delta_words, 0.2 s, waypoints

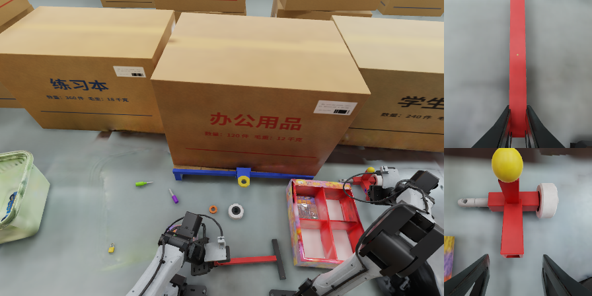R 606 773 393, 19 81 55, 98 -17 -9, 56. L -16 831 162, 55 83 -5, 7 -10 -99, 16. Camera 863, 1 79 62, 100 -1 0

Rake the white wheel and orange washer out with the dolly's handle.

R left 1 down 1 near 1 tipaway 0 open 1 L right 6 up 2 away 23 tipaway 9 cw 9 tipright 2 close 16
